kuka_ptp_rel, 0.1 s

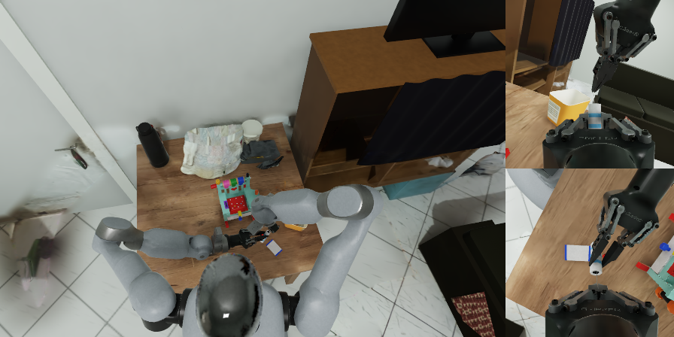R joints 67 75 -111 121 40 -26 -44, 358 -125 173, 13 -13 -98, 71 71 0, 1. L joints 1 -41 91 -112 -74 -25 0, 341 -106 137, 29 -94 -18, -89 -33 31, 20. Camera -81 -37 1403, 52 0 -86, 3 -100 2

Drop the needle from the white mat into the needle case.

R: PTP_REL {A1 -0.39, A2 0.22, A3 0.07, A4 0.10, A5 0.10, A6 -0.41, A7 0.38}
R: GRIP(0.0)
L: GRIP(0.0)
